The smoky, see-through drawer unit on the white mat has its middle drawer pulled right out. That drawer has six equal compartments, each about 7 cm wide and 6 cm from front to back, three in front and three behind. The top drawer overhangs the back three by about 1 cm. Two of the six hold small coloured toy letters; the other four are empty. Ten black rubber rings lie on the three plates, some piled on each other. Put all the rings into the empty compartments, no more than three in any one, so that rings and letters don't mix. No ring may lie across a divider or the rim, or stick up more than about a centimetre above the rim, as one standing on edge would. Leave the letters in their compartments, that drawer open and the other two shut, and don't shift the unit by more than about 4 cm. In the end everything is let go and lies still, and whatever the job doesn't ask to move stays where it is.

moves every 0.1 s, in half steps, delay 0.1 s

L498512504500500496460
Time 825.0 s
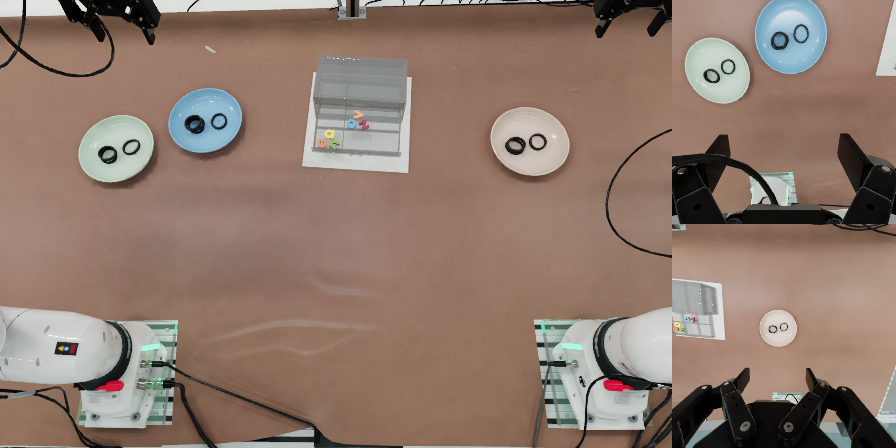C571 R624662392500599488600500499088e635594282 L401660394496600493600503492089e378594283

L496524506500500492460
L494550512500500492460
L492572516500498494460
L490588518506494494475
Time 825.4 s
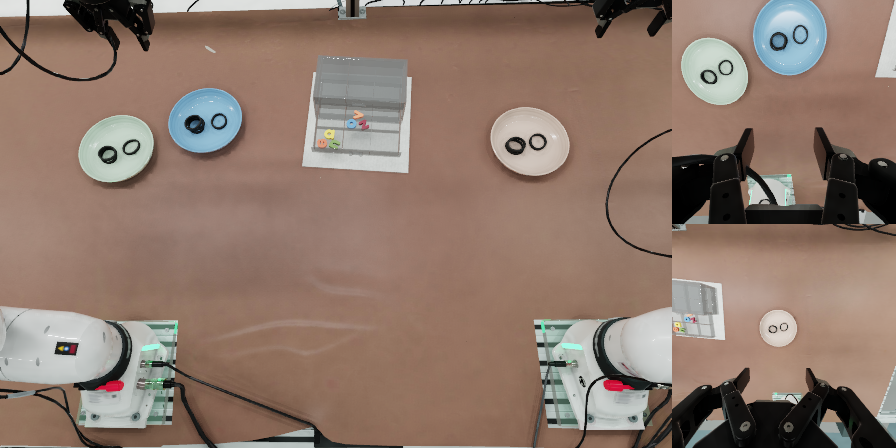C571 R624662392500599488600500499088e635594282 L400664395498600493600502493049e378594283

L492596518510488496483
L492598514514480496500
L490594510518472496500
L490592506522466498500
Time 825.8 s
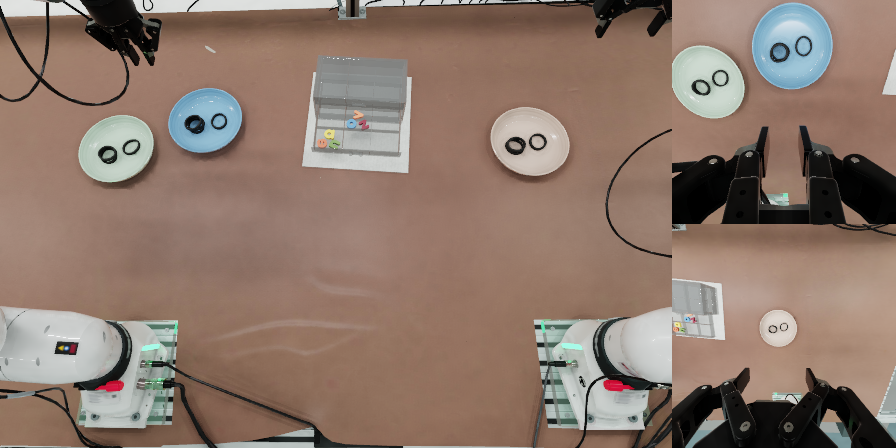C571 R624662392500599488600500499088e635594282 L400679399499600498600501498028e377594284

L488588504524464500500
L484586500526462502500
L480582496528460504500
L480580496528458508500
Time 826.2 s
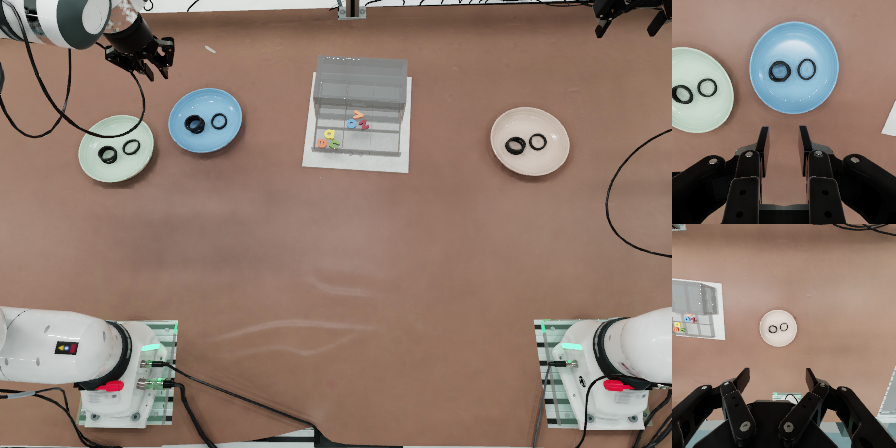C571 R624662392500599488600500499088e635594282 L399695402499600508599499516028e377594284

L482578494530458510500
L484576496528458512500
L488578498528460512500
L488582504528460512500
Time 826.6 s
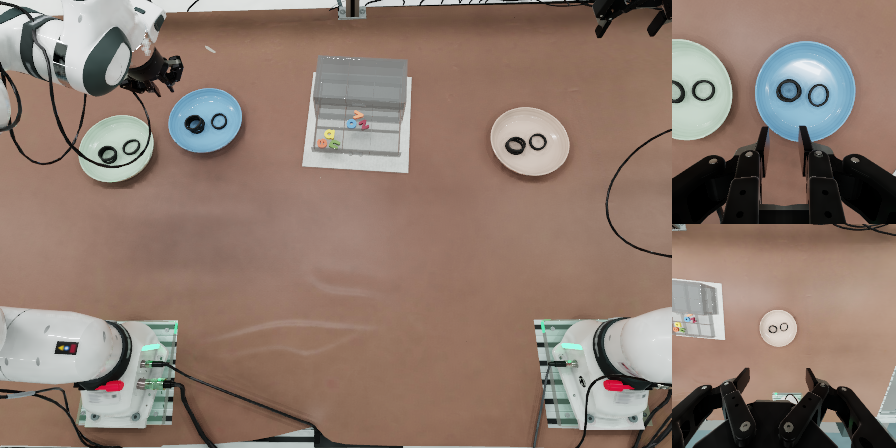C571 R624662392500599488600500499088e635594282 L396710403489597522592501539028e378595285

L492588512526462512500
L494594516524462510500
L498598518522464510500
L498598522520466510500
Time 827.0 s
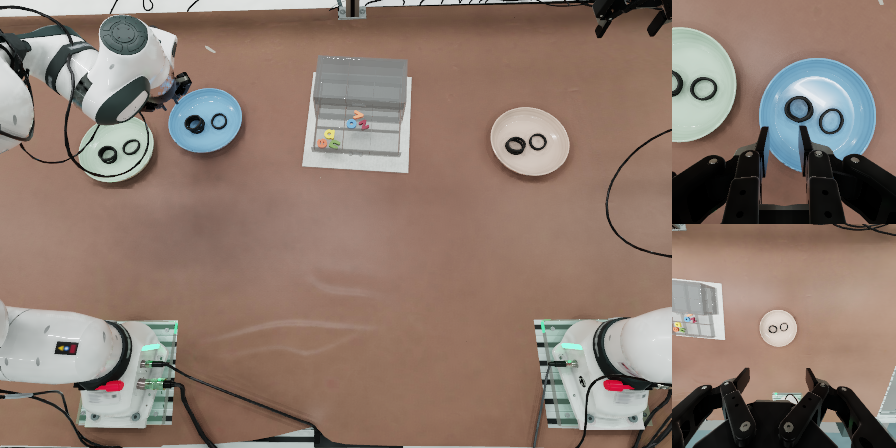C571 R624662392500599488600500499088e635594282 L394721403478593530583502555028e379596290

L496596524518470510500
L498564526514480506500
L498556532512484506500
L494546534512486506500
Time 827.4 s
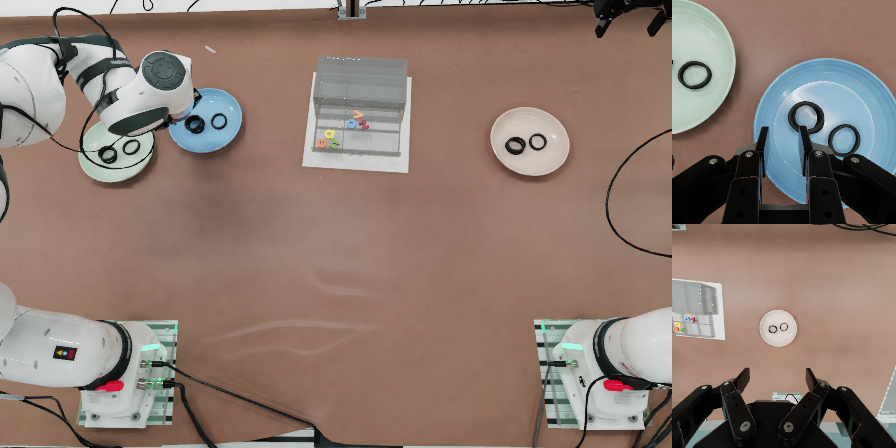C571 R624662392500599488600500499088e635594282 L394736403469589533574501567028e381601300

L494534530510488506500
L494534528508492506500
L496532526506494506500
L494526524506494504500
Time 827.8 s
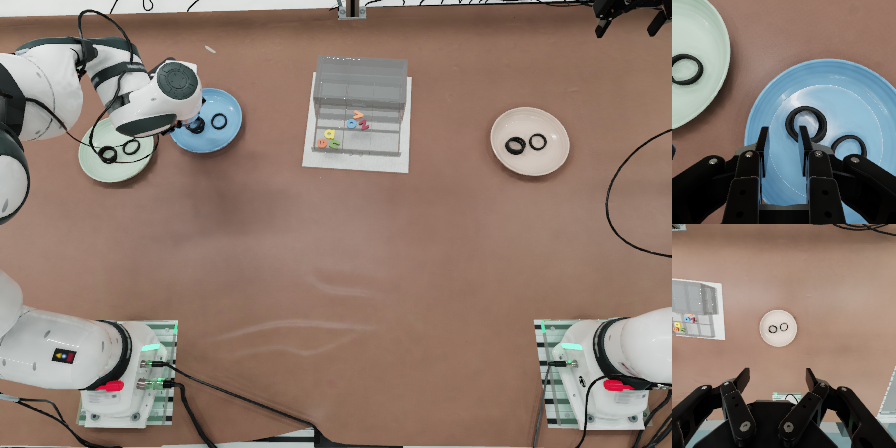C571 R624662392500599488600500499088e635594282 L393742405466588533571501571028e383604305

L494522524506496504500
L494518522506498504500
L494516522506500504500
L498512520
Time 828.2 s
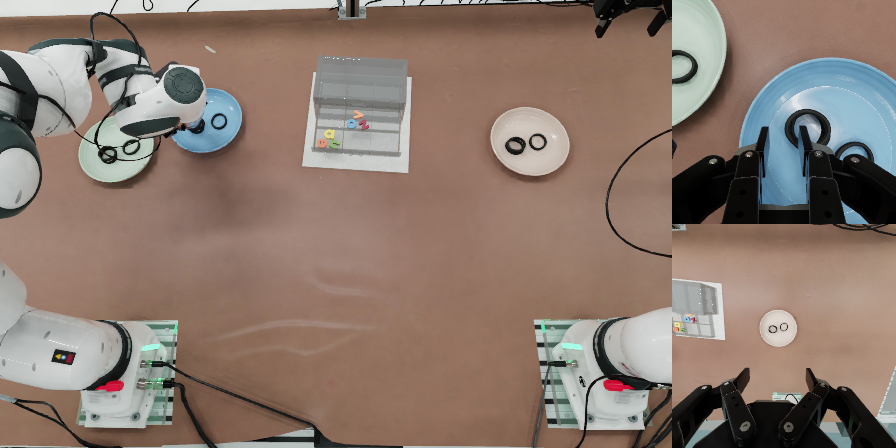C571 R624662392500599488600500499088e635594282 L393746406464587533569501572028e383606309

L498512520
L500512520
L500510520
L500508518
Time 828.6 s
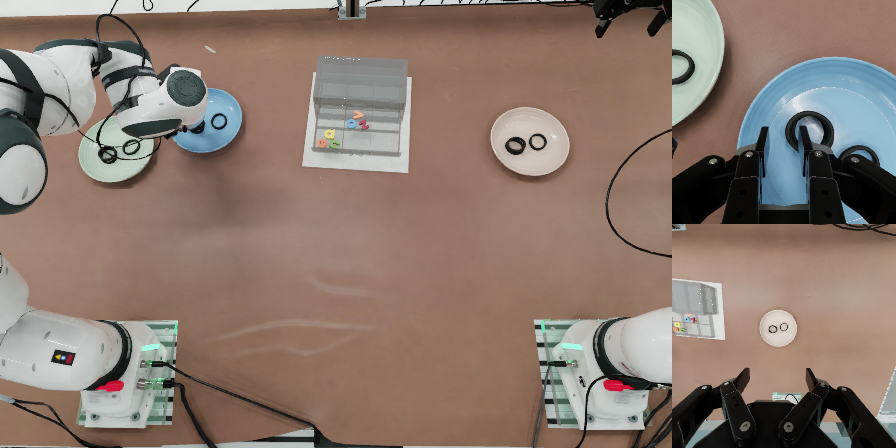C571 R624662392500599488600500499088e635594282 L392749407463587533569501572028e384608310

L502506518
L502504518
L502500518
L502500516
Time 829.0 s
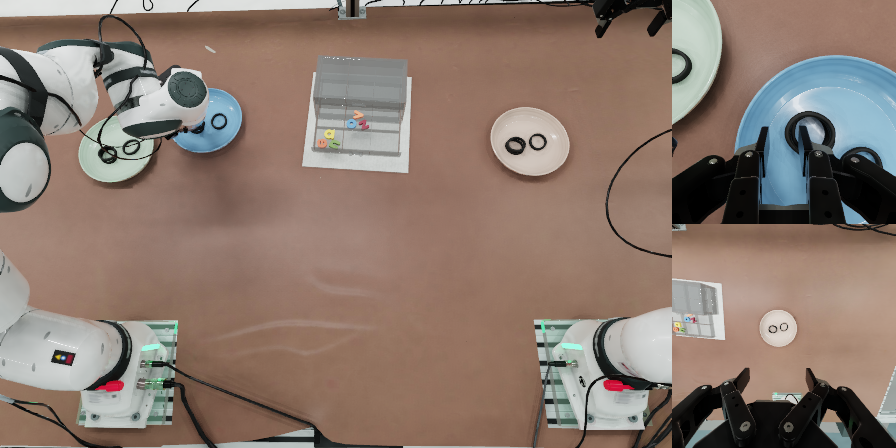C571 R624662392500599488600500499088e635594282 L392750407463587533569502572028e384608311

L502498516
L502498516
L502498516
L502498516
L502498516
L502500512
L500502508
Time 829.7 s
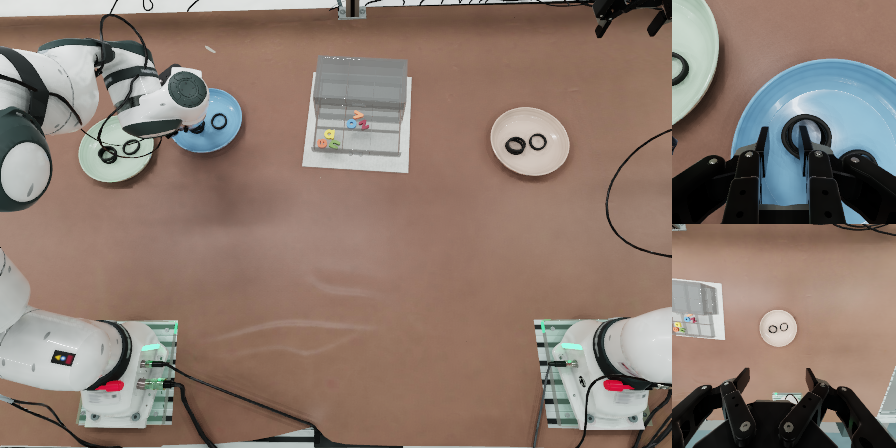C571 R624662392500599488600500499088e635594282 L392749408463586535569501572028e384609311

L500502504
hold
hold
hold
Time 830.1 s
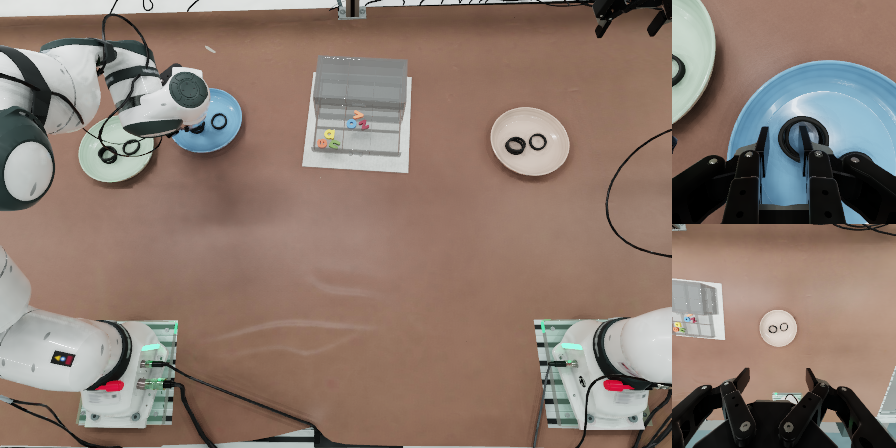C571 R624662392500599488600500499088e635594282 L392750409463586535569500572028e385609312

hold
L500506500
L500512500
L500514500
L500516500
L500518500
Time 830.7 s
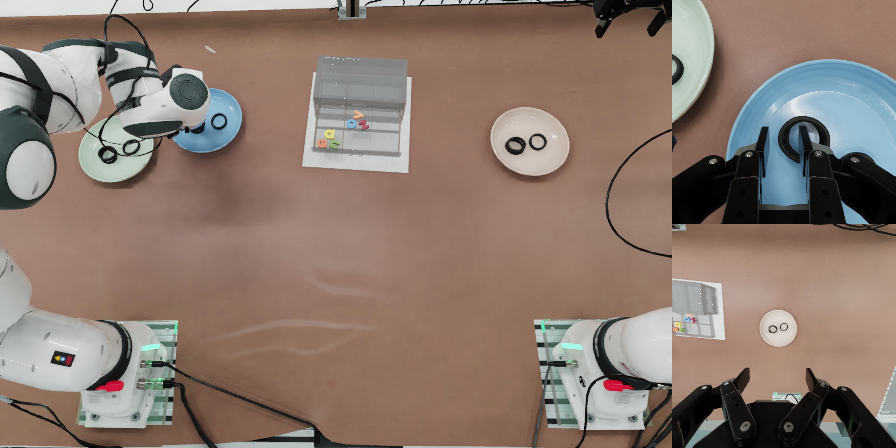C571 R624662392500599488600500499088e635594282 L392751409463586535569500572028e385610313

L500516500
L500516502
L500514502
L500508502
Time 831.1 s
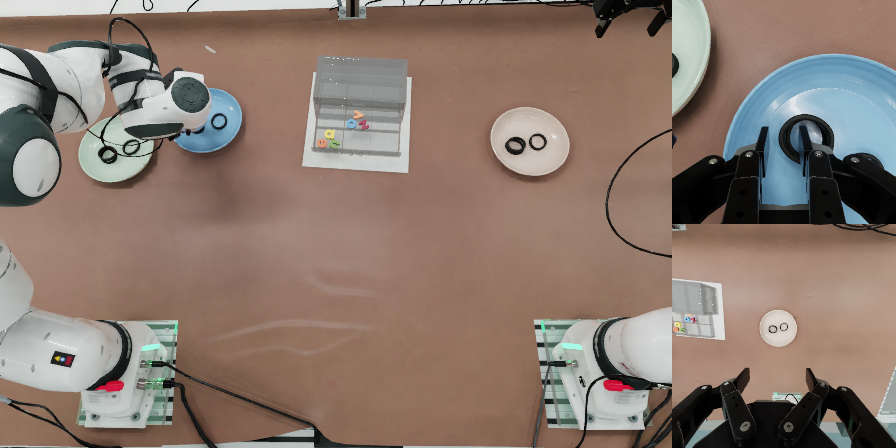C571 R624662392500599488600500499088e635594282 L392753409463586535569500572028e385611314

L502504502
hold
hold
hold
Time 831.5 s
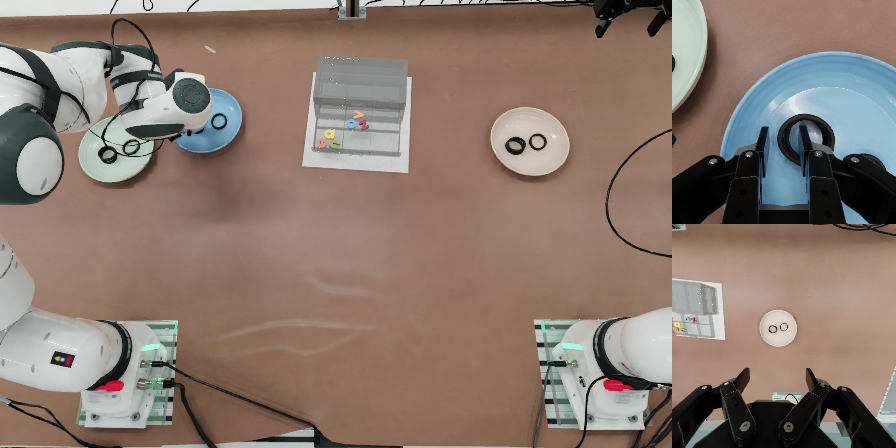C571 R624662392500599488600500499088e635594282 L392754409463586535570500572028e386611314

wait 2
R498512498500500500460 L498500500500500500472
R494526498500500500460 L498500500500500500472
R492552496500500500460 L498500500500500500475
R488574496502502500460 L500500498500500500491
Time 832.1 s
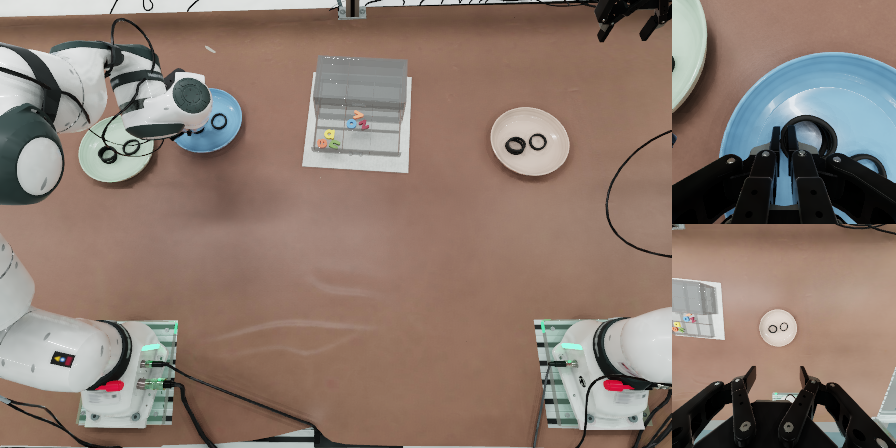C571 R624665392500599488600500499056e635594282 L392754409463586535569500572006e386611314

R486590494506508500472 L500500498500500500494
R484598492510514500480 L500500498500500500494
R484598488514520500493 L500488498500500500494
R482594482516524500500 L500474498
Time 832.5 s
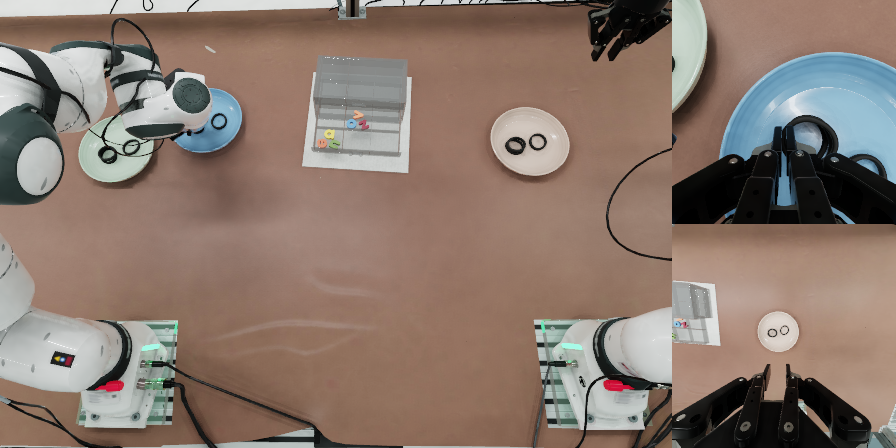C571 R623677393500600491600499495028e635594282 L392754409463586535569500572006e386611314

R484590478520528498500 L520460498
R484584474522530498500 L542446494
R486584474524532496500 L568444489496504498494
R490582472524534494500 L582444483494506500494
